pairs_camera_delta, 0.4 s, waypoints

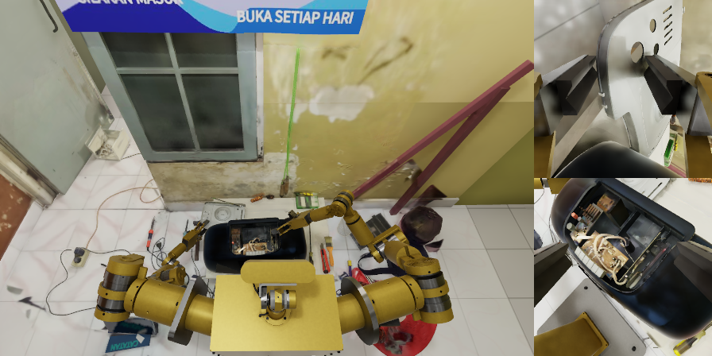R 55 233 1383, -58 30 76, 64 -40 65, 91. L -369 289 1744, 33 -32 89, 23 -88 -40, 46. Camera 1787, 1 -56 -83

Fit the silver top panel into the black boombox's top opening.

R: position x=+0 y=+0 z=+0 rotation rx=+0.1 ry=+0.0 rz=-0.1 | L: position x=-3 y=-15 z=-16 rotation rx=+4.1 ry=+1.5 rz=-1.6 grip=-12
